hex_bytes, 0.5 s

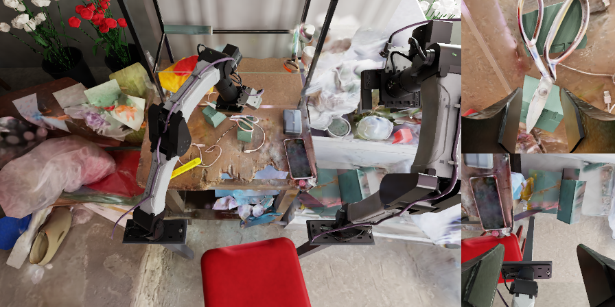R 399 555 442, 1 89 46, 100 -1 0, 87. L -9 725 580, 39 92 -2, -38 14 -91, 46. Camera 855, -2 88 48, 100 2 0

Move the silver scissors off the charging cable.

8008008008008008000007F68048167F07F780979F
